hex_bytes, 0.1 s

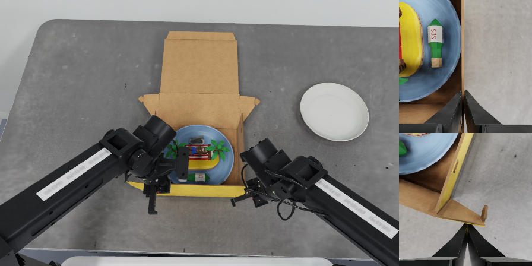R 147 757 221, -8 98 20, 94 1 33, 0. L -76 750 237, 26 96 0, -2 1 -100, 3. Camera 848, 0 89 45, 100 0 0

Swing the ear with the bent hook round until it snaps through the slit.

80880480180480A7EDFFF800800800800800800FFF
